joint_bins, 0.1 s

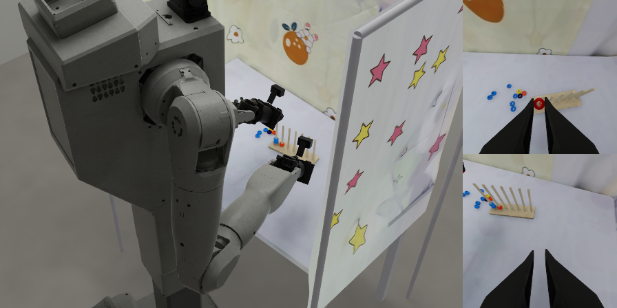R joints 11 -10 25 102 0 -40 4, 480 0 130, 65 36 -67, 50 -87 2, 19. L joints -11 13 -13 -102 29 30 -34, 545 233 160, 78 20 -59, 24 -97 -1, 18. Torso joints -135. Base. Camera -471 -1095 1563, 38 62 -69, 85 -53 0

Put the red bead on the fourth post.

134 131 127 132 128 126 122 58 129 125 126 130 127 127 127 43 128 128 128 128
